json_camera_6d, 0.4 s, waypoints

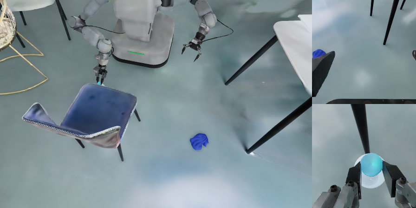R -440 -161 1606, -25 88 41, -92 -34 17, 29. L 222 -321 1460, -49 86 12, -83 -50 24, 101. Camera 1610, 6 -51 -86
{"right": {"position": [-0.440, -0.161, 1.606], "rotation": [-0.292, 0.341, -0.894, -0.924, -0.342, 0.171], "gripper": 0.029}, "left": {"position": [0.222, -0.321, 1.460], "rotation": [-0.269, -0.020, -0.963, -0.829, -0.504, 0.242], "gripper": 0.101}}

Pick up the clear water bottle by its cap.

{"right": {"position": [-0.327, -0.132, 1.620], "rotation": [-0.223, 0.364, -0.904, -0.957, -0.256, 0.133], "gripper": 0.019}, "left": {"position": [0.222, -0.321, 1.460], "rotation": [-0.269, -0.020, -0.963, -0.829, -0.504, 0.242], "gripper": 0.101}}
